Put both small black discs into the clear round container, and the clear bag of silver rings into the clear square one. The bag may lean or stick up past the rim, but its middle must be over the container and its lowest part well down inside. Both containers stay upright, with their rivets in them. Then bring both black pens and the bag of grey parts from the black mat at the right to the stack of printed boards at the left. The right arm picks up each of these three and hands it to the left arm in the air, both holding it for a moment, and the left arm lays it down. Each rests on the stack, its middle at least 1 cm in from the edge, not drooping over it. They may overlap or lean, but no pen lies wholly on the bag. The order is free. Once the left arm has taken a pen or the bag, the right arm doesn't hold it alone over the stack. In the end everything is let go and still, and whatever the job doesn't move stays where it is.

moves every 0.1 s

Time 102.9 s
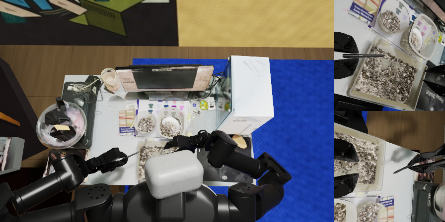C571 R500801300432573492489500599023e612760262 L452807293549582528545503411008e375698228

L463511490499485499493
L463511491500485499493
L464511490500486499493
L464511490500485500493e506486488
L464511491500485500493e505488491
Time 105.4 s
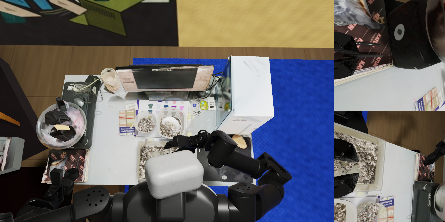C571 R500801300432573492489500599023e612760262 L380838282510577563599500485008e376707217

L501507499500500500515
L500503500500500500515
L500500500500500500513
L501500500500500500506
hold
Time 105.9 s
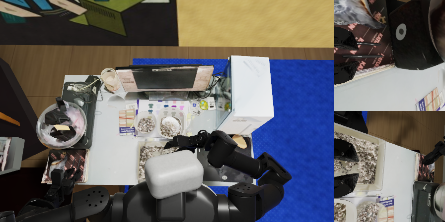C571 R500801300432573492489500599023e612760262 L380839282509577564599500485022e376707217

hold
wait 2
L501488499
L501475498
L502460494
L504453490
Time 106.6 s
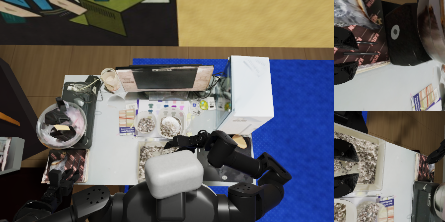C571 R500801300432573492489500599023e612760262 L381831280510577563599499485022e379700212

L503461490
L502472494
L502486497
L500495499
hold
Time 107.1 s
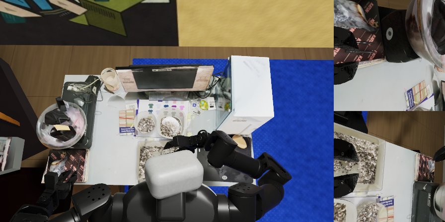C571 R500801300432573492489500599023e612760262 L383819277510577563599500485022e383690205

hold
hold
hold
hold
hold
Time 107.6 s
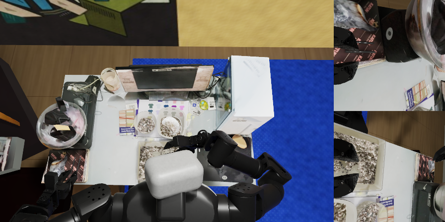C571 R500801300432573492489500599023e612760262 L383819277510577563599500485022e384690205

hold
hold
hold
hold
hold
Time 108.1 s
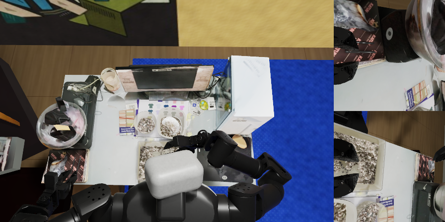C571 R500801300432573492489500599023e612760262 L382819277510577563599500485022e384690205

done
